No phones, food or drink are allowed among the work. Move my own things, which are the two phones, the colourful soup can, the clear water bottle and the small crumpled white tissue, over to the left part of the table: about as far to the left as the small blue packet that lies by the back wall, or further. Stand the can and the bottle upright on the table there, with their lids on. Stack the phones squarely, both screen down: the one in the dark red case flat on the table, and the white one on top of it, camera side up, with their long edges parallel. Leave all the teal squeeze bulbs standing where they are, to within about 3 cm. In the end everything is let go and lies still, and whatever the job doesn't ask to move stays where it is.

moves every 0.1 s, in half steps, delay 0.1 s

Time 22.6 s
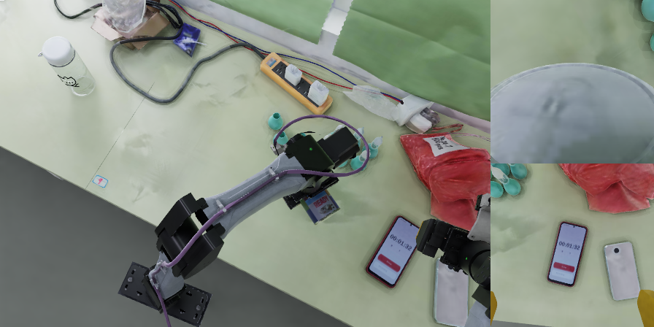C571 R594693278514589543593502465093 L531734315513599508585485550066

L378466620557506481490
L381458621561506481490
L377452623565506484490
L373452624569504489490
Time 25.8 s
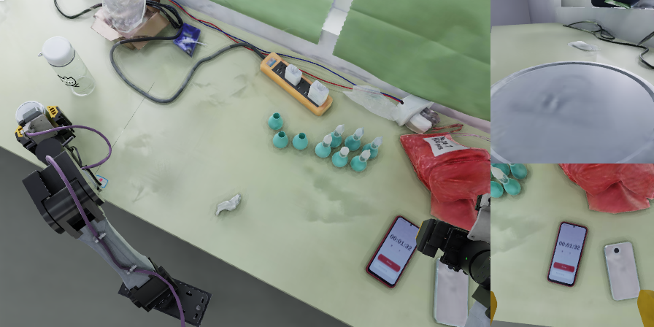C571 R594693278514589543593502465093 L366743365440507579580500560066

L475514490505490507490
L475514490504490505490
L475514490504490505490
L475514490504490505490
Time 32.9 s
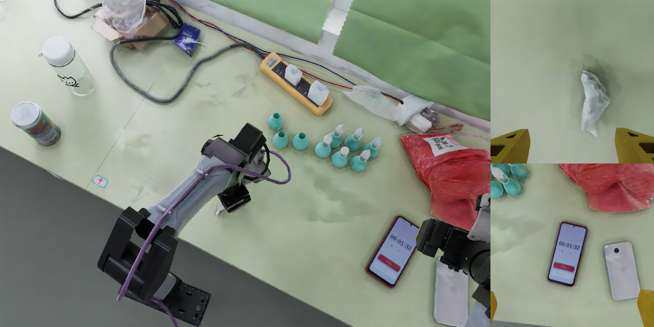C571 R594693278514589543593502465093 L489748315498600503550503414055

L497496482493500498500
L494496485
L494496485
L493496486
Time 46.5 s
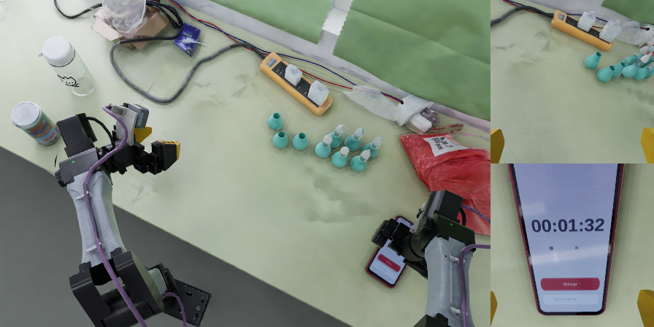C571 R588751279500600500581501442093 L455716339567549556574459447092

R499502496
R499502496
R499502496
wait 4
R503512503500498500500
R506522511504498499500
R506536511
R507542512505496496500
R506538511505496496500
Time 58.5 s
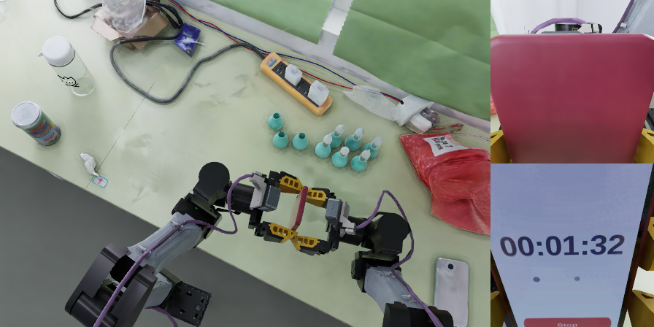C571 R524718294403500525525502597078 L528709294597501475475498403078

hold
R500500500500500500516
R500500500500500500516
R500500500500500500514
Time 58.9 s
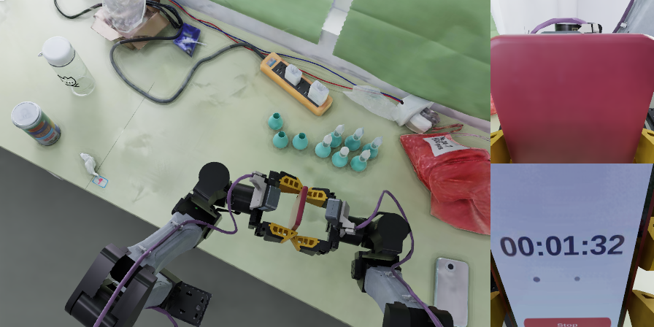C571 R524718294403500525525501597085 L528709294597501475475498403078

R500504500
R516516496489500500500 L484504497500502500490
R531526491484500502500 L467510497497506503490
R562540488470520499500 L433526521489494511490
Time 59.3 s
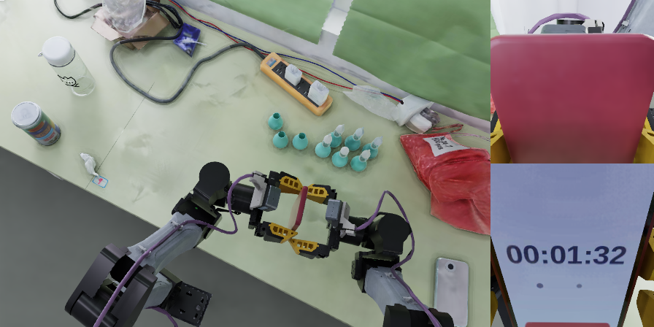C571 R524717294403500525525500597092 L528709294597501475475497403078

R589552486460540496500 L404540540483480517490
R606554480452558492500 L385548562480460527490
R612564480446570492500 L383560569476450533490
R615578476439576491500 L386560577473444538490
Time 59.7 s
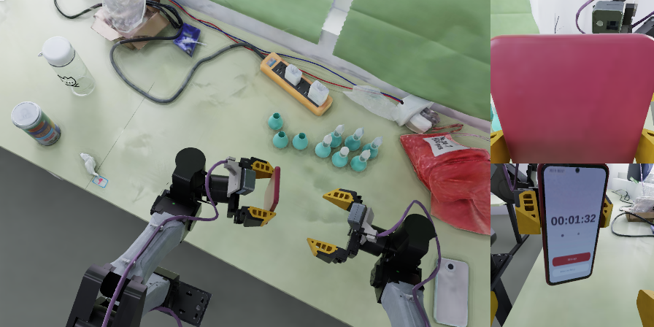C571 R538717293411505544545505589092 L513713306599509495496490401078

R612586469435576492500 L386554589476440539490
R609592461433572491500 L382550591477440543490
R611594454430570490500 L378552590476442545490
R611590448427566487500 L373560588470446550490
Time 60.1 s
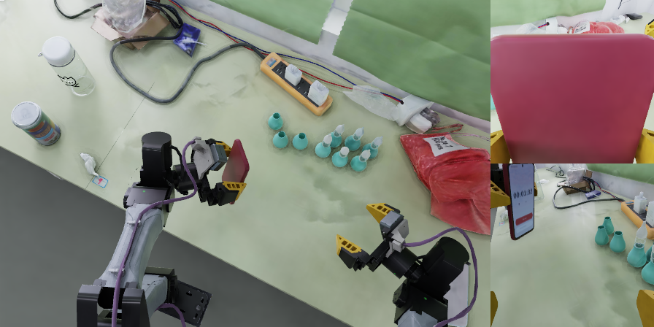C571 R557721291436523574577516562092 L494720324591530528534483408078

R613576443427562482500 L368566581466448551490
R615562436426556479500 L363566573462454553490
R614560428424552479500 L360564565458456554490
R610562416418546481500 L359562557455462555490
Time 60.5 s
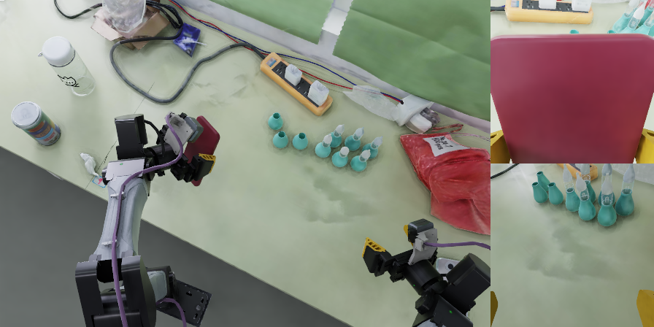C571 R577728286468551580595518526092 L473729340567558546565484425078

R604566408413542485500 L358560549450466555490
R601566398407536490500 L356560537441474554490
R596560392404530495500 L352558527434478552490
R592550387401524498500 L353558512427484551490
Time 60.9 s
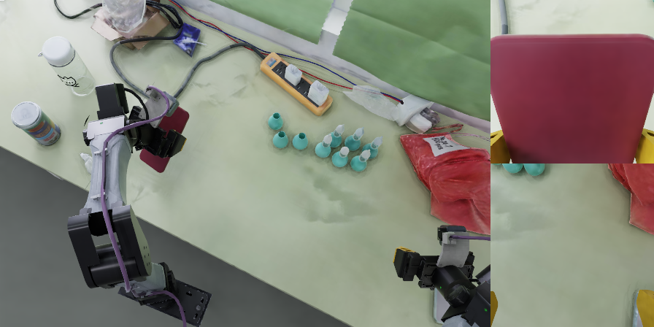C571 R597731278494578562599510498092 L450737353538584539581491442078

R586546382399520504500 L354556497419486547490
R587544389403516504500 L357554504422488544490
R591542395408514505500 L356554513426490541490
R570574418430510507500 L390574515445492529490
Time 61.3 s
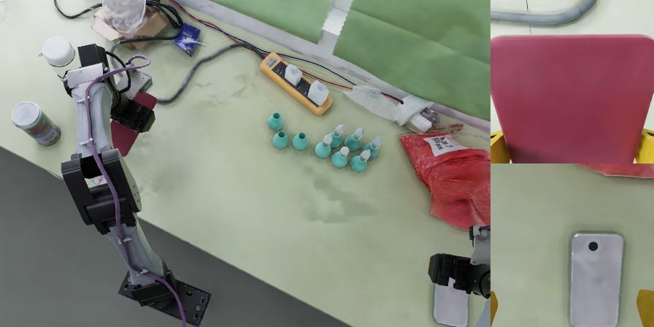C571 R616734268506596527598499483092 L426744366510598516587499452078

R547604438448506509500 L423596510462494518490
R504608447464502518500 L468596478470498505490
R481598456474500521500 L490582472480500497490
R477572462481500518500 L498556471485500495490
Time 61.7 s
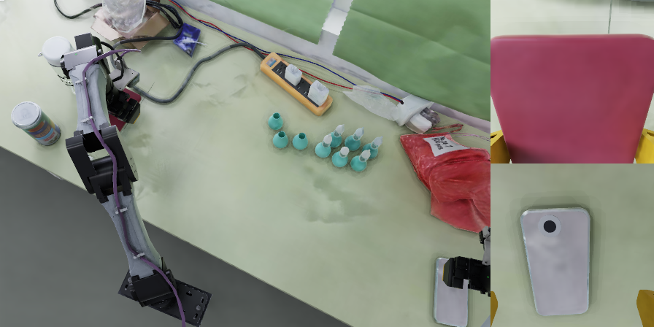C571 R624743263506600507598496479092 L415757373499600502589502454078

R479550467485500516500 L498546473488500496490
R482538470486498514500 L498538473490500495490
R482538468487498516500 L498540473487500494490
R480538469485500516500 L498534473487500494490
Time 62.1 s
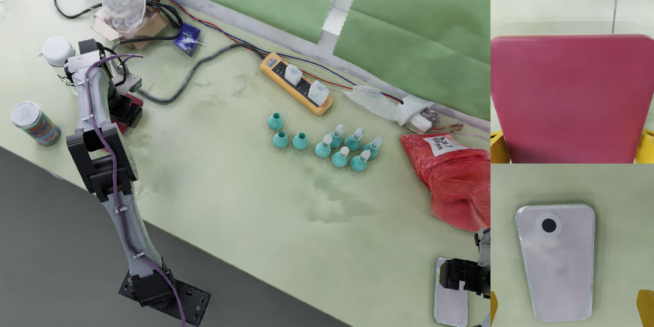C571 R624746263505600506598496479092 L415761372499600501589501454078

R479538467485500516500 L497526475490498495490
R477538468485500516500 L499526475490498495490
R477538468485498516500 L498526473488498496490
R477538468485498516500 L498524473487498494490
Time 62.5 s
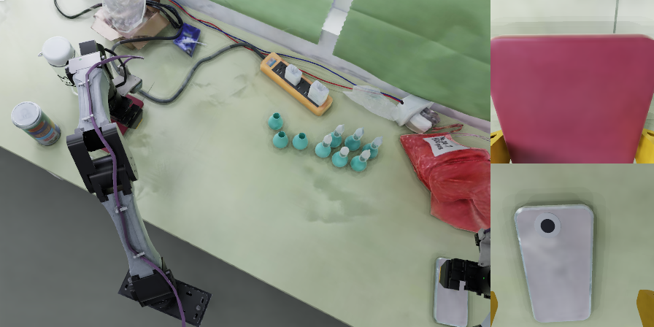C571 R624746263506600506598496479092 L415762372499600501589501454078

R477538468485500516500 L498522473487498494490
R477538468485500516500 L498522473488498496490
R477538468485500516500 L498522473488498496490
R477538468485498516500 L498522473487498494490
R477538468485498516500 L498522473487498494490
R479532472487500516500 L498522473487498494490
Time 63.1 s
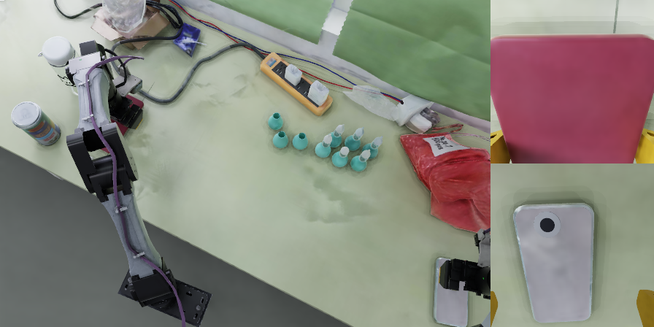C571 R624747262505600505598496479092 L415762372499600501589501454078

R482526475488500513500 L498522473488498496490
R483524477490500512500 L498522473487498494490
R483524477490500512500 L499520475488498496490
R483524477490500512500 L501520474490500495490
R483524477490500512500 L502518476490500495490
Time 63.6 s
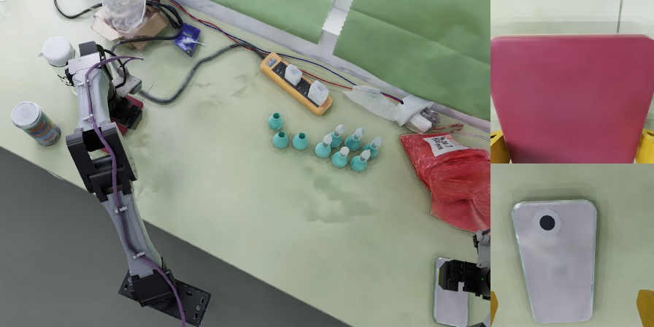C571 R624748262504600504598497479092 L414763371499600500589501454078

R483524477490500512500 L502518476490500495490
R483524477490500512500 L500516478490500495490
R483522478492498512500 L500516478490500495490
R486514484493498509500 L500516478490500495490
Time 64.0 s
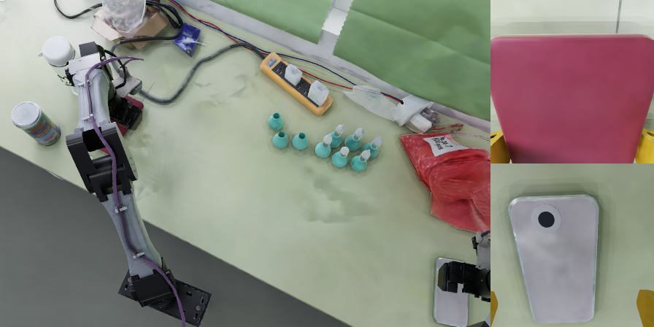C571 R624750261502600502598498479092 L415763371500600500589500454078

R488504490496498506500 L500516478490500495490
R489500493 L500516478490500495490
R489500493 L502514478490500495490
R489500493 L503512480492500496490
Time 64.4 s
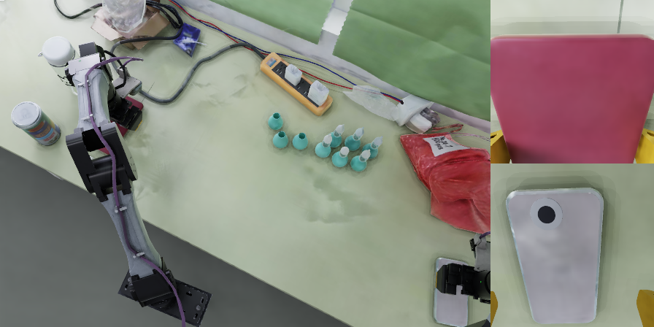C571 R623751260501600501598499479092 L414764371500600499589500454078

R489500493 L503512480492500496490
R489500493 L504512482492500496490
R489500493 L504512482492498496490
R492500495 L504512482492498496490
R494500496 L504512482492498496490
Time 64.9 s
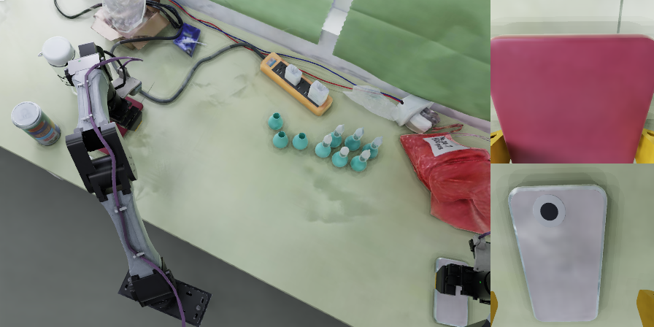C571 R623751259500600501598500479092 L414764371500600499589500454078

R495500498 L504512482492498496490
L504512482490498497490
L502512482490498497490
L502512482492498496490
L504512482492498496490
R501512504501498497500 L504510482492498496516
R507522508502498495500 L502510482490498497516
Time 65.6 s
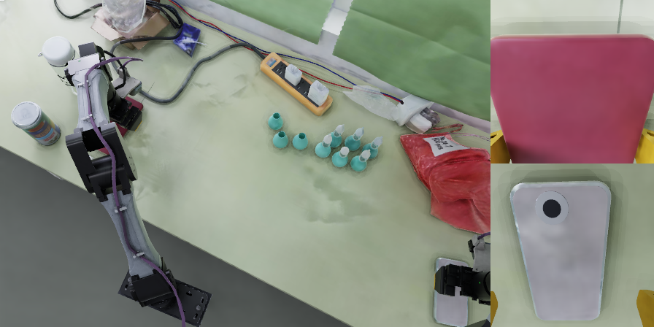C571 R622751259499600500598501479092 L414764371500600499589500454078

R508536510502496495500 L502510482490498497514
R514544514505496492500 L503510484493498498500
R516546515505496492500 L503510486493498498500
R516544513504498492500 L503512486493498498500
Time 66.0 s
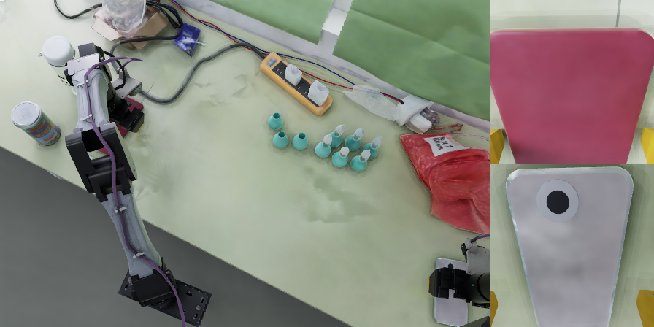C571 R620756257497600498598503480092 L414764370500600498589499454092

R519532516505498492500 L503510486493498498500
R519526516505500492500 L503510486495498498500
R516522515506500493500 L503510486495498498500
R513520512504500494500 L503512486493498498500
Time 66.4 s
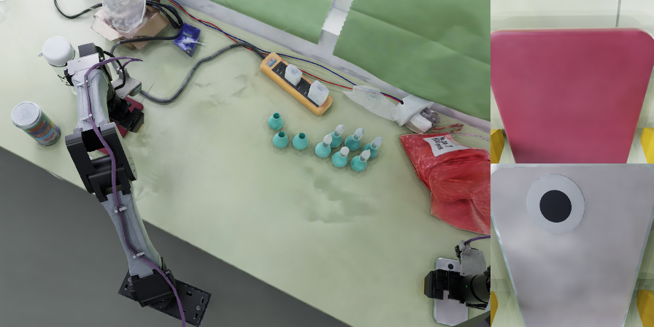C571 R620762257497600498598503480092 L414764370500600498589499454092

R513514512504500494500 L503512486493498498500
R513512512504500494500 L503512486493498498500
R513512512504500494500 L503512486493498498500
R511512511504500494500 L503510486493498498500
R511512511504500494500 L503510486495500498500
R511512511 L503510486495500498500
R510512509 L503510486495500498500
R510512509 L503510486495498498500
R510512509503500497460 L504496483495498498500
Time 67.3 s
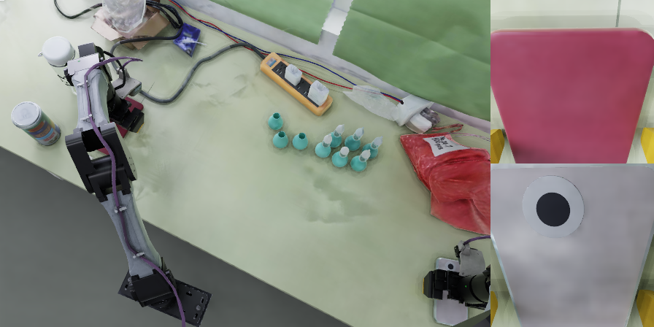C571 R620762257497600498598503480092 L414764370500600498589499454092

R511512511503500497460 L506480481495498498500
R506512511503498497460 L507434478500494500500
R506512511504500499460 L510390475505490502500
R495496504501500502460 L532356449507474502500
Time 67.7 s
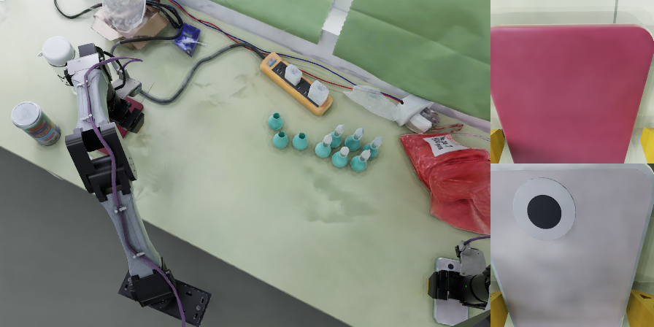C571 R621763257499600498598501481075 L415763369501600496589497454092

R486482497498500507490 L553328435512462504500
R479440501498506507490 L573334415510458503500
R474400503498512505490 L583362409507458502500
R443390536502518499490 L574408430504472500500
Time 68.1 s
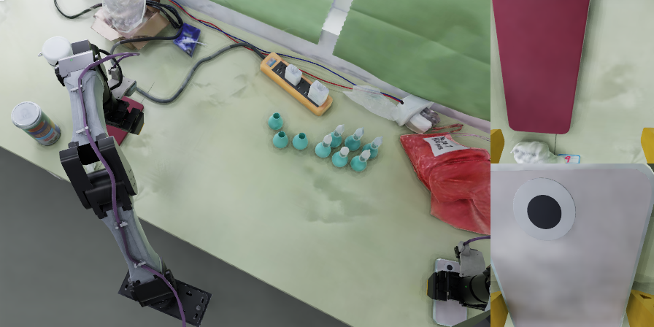C571 R619761256495600495598504480075 L420744357501600497595498469092

R422392572508524488490 L556440451504482500500
R389422591510524488490 L531460480506490500500
R372450591509528490490 L519468493509494501500
R364472581507532495490 L513466501511496502500
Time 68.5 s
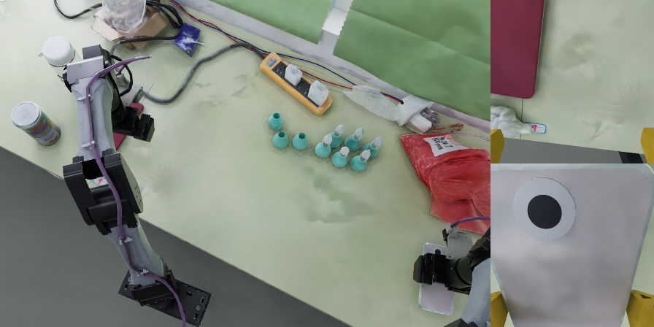C571 R606749266498600496597501477076 L427738349501600494597497477092

R359482574506534498490 L513466501511498502500
R361482573507534497490 L512464504511498502500
R362480575509534497490 L512464504511498502500
R362480575508532499490 L512464504511500502500
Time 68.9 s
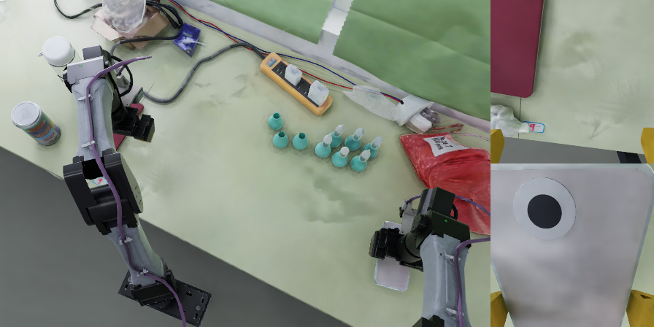C571 R582749278499600495596499472076 L427739349501600493598497478092

R362480582508532499490 L512464504511500502500
R363480590508530499490 L512464504511500502500
R360480593509530501490 L512464504511500502500
R358480589507528502490 L512464504511500502500
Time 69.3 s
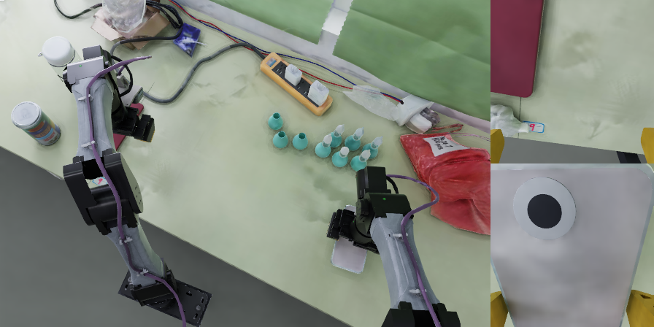C571 R559749288501600494594497467076 L427739349501600493598497478092

R356480584505528502490 L512464504511500502500
R355482582504526500490 L512466504511500502500
R355482575503526501490 L510474503509500501500
R355486580506524504490 L505488502
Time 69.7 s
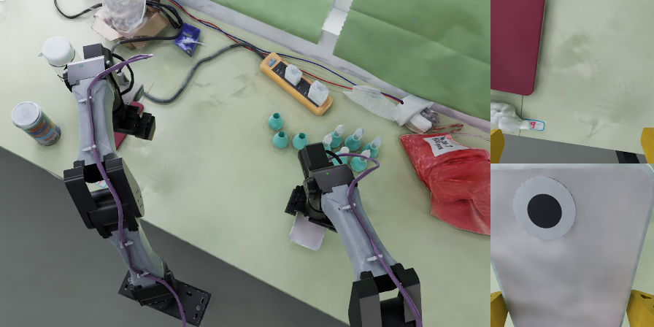C571 R536750302503600495592496461076 L428735349500600497598499478092

R354490582508520505490
R378516573509516507490
R401542560509512507490
R444552532505510507490
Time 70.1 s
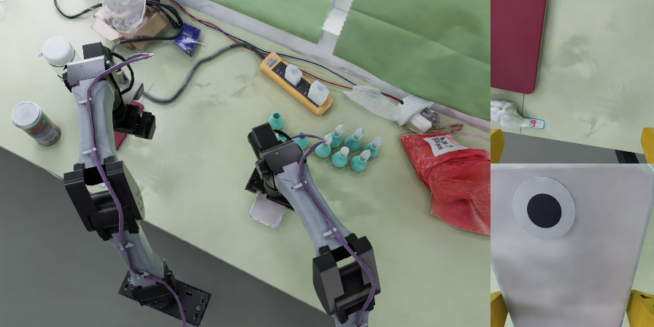C571 R515753314502600498590497458075 L428734349500600498598500478092

R467548525507508506490
R475526524511506507490
R477518519509504507490
R480518514507504506490
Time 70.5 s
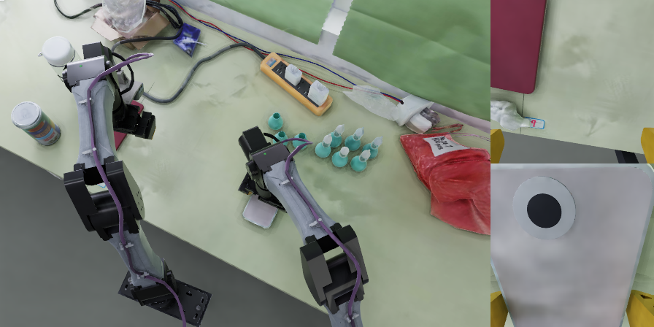C571 R513760315503600496590496456075 L428734349500600498598500478092

R483520511506504504490
R482516509506504504490
R483510511506504504490
R481506513507502506490
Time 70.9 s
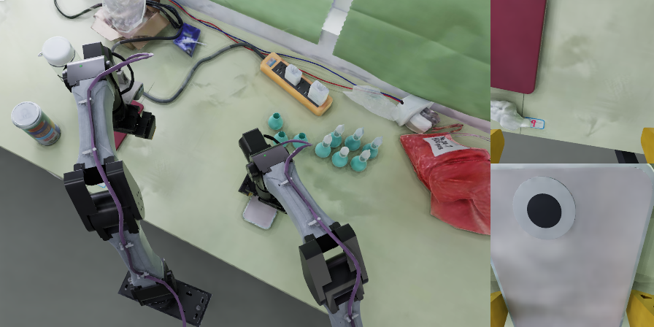C571 R513762315503600496590496456075 L428734349500600498598500478092

R481506513507504506490
R481506511507504506490
R481506511507502506490
R481506513507502506490
R481506513507504506490
R481506513507504506490
R481506511507502506490
R481506513507504506490
R481506513507502506490
R481506513507502506490
R481506513507502506490
R481506513507504506490
R481506513507504506490
R483506511506502504490
R482506509504502505490
R482506509504504505490
R483506511504504505490
R483506511506504504490
R483506511506502504490
R483506511506502504490
R483506511504504505490
R483506511504504505490
R483506511504504505518
R481506511506504504518
R481506513507504506517
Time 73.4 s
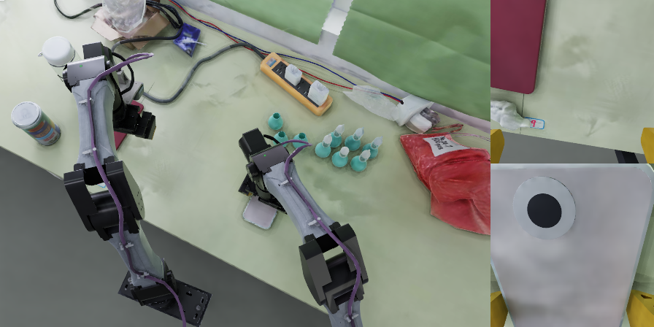C571 R513762315503600496589496455083 L428734349500600498598500478092

R486504507
R493492494498500501500
R499478481490500497500
R501440480492498496500 L512502498502498499500
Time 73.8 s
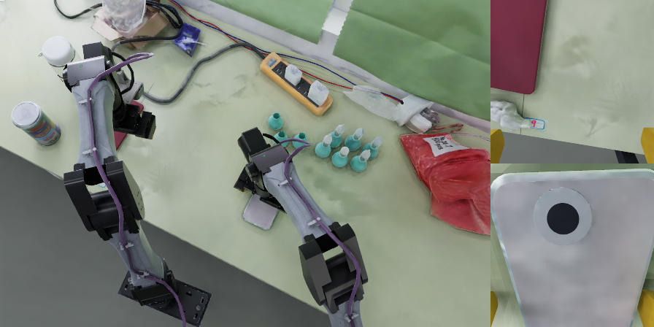C571 R512762316501600498589498454092 L428734349500600498598500478092

R503400484495496498500 L524502495
R527378488504492500500 L559502480
R557370481513488501500 L588496467504500500500
R599386457515486499500 L619488451507502502500
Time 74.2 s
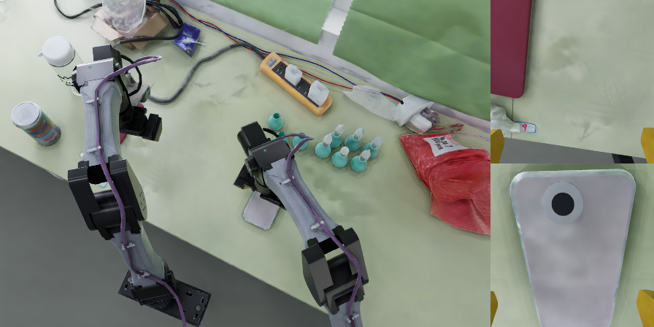C571 R512754315502600497590497456092 L434737348500600496597499478092

R632400447518486497500 L632476447511502500500
R648420440518486496500 L635476443511502500500
R645436448519484493500 L632482442509500501500
R639444450521482492500 L632490442506498500500
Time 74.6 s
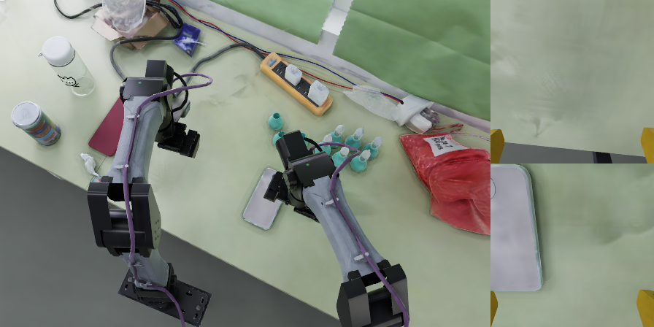C571 R532742304502600500591498458092 L457737339499600496596500470092

R637446449521478492500 L632492442506498500500
R639444448522480492500 L631490440506498498500
R639444448522480492500 L630490441506498498500
R628448454521482492500 L630490443506498498500
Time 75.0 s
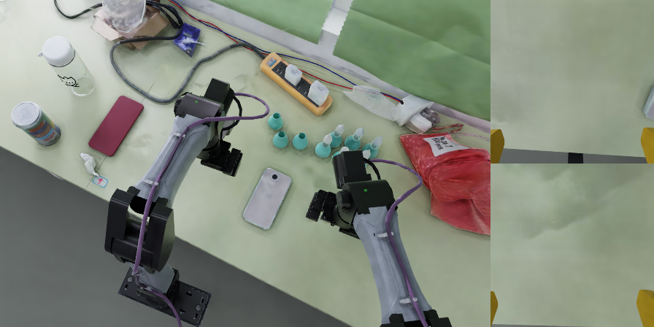C571 R554736293503600504592499461092 L481738329498600497593501464092

R616452457518484491500 L633490444507500495500
R584462469516490492500 L631506455509502495500
R557470476512494493500 L631520468510502492500
R527476488511494496500 L600554486508502493500
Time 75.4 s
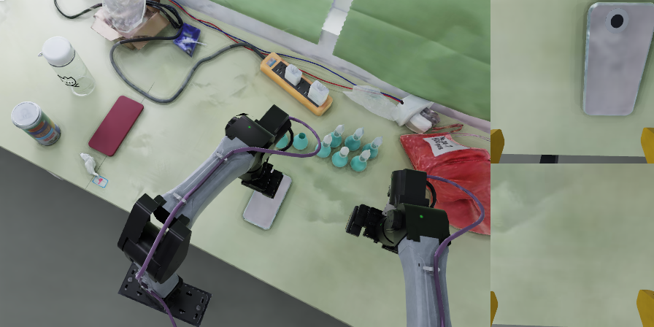C571 R572731286505599510592500461092 L503738318499600499590501456092

R514480497509494497500 L567580496504500494500
R506482500507494497500 L525574499502498499500
R504482500509496497500 L496566495497496503500
R504482500510496498500 L493538498
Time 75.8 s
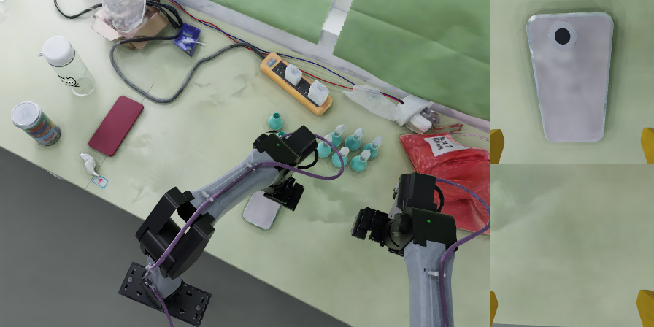C571 R574731285505599510593499463092 L513748315500600500589500454092

R504482500510498498500 L494520502
R505480502510498498500 L497510503
R505480502510498498500 L496510501
R505478502510498498500 L493510498
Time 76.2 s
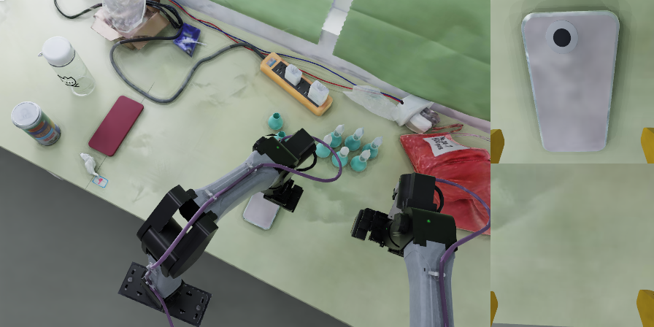C571 R574731285505599510593499463092 L513751315500600500589500454092

R505480502510498498500 L493510498
R505478502510498498500 L491510499
R503480503510498498500 L491510499
R503480503510498498500 L492510496
R503478503510498498500 L492510496
R503478503510498498500 L492510496
R503478503510498498500 L491510499
R503478503510498498500 L490510497
R503480503510498498500 L490510497
R503480503510498498500 L492510496
R503486503507498497500 L492508496
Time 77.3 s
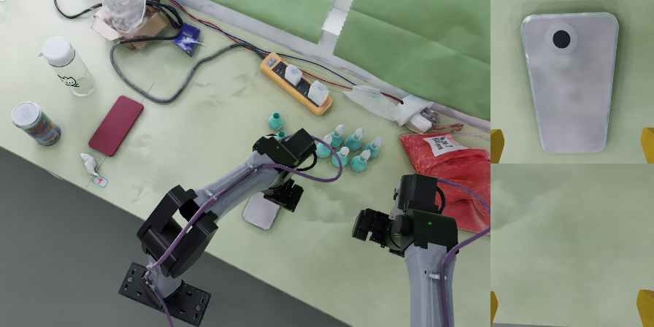C571 R574730285505599512593499463092 L513751315500600501589500454092

R503492503 L492510496
R503494503 L491508499
R501494504 L491510499
R501494504 L490510497
R501494504 L492508496
R501494504 L492508496
R501494504 L492508496
R501494504 L491508499
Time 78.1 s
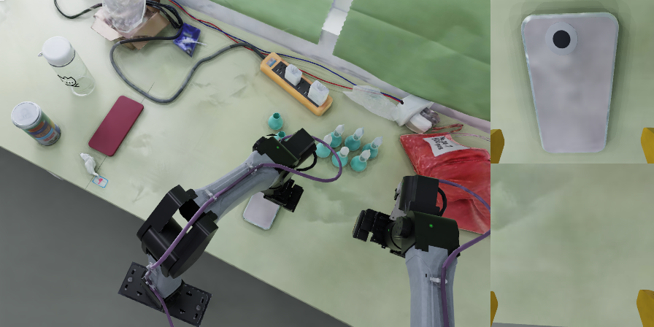C571 R574729285506599513593499464092 L513751315500600501589500454092

R501496504 L491510499
R501498504 L492508496
L492508496
L492508496
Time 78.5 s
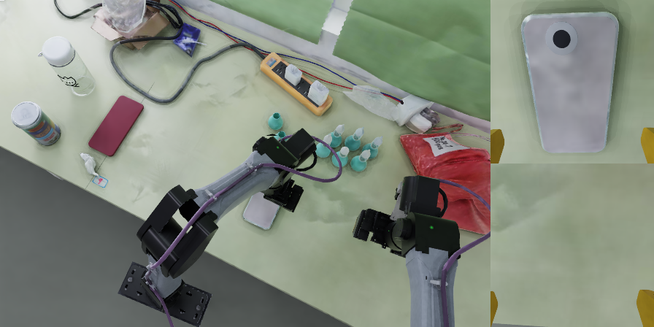C571 R574729285506599514593500464092 L513751315500600501589500454092

L493508498
L494508496
L498520501
L504532505502496499500
L504548505
L503556503
L501552504
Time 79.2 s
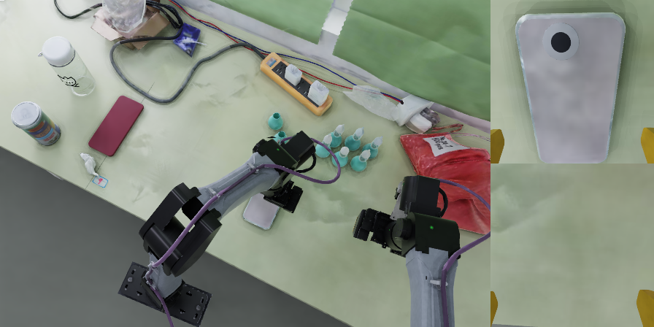C571 R574729285506599515593500464092 L513755315500600501590500455092

L499548503500498500500
L499536503
L499530503500500500500
L497526499499500503500
